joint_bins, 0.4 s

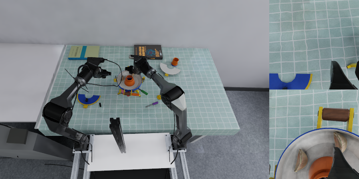R joints 34 119 -105 -8 54 39, 443 -20 170, 44 16 -88, 2 -99 -17, 30. L joints -24 87 -76 11 53 -22, 378 189 220, 50 -4 -87, -8 -100 0, 27. Camera -194 -8 968, 52 -2 -85, -1 -100 2

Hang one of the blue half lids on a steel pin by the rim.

128 128 126 128 130 128 75 128 128 128 128 128 128 67
